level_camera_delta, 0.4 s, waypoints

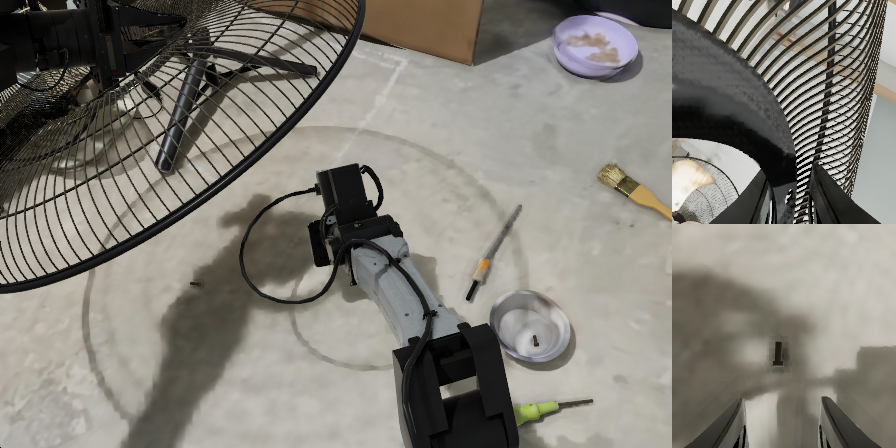R 4 824 552, -13 81 58, 98 0 21, 37. L -178 443 568, 87 23 43, 0 -88 48, 20. Camera 879, 0 82 57, 100 0 0

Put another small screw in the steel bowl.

R501492507504503502501 L500500500500500500480
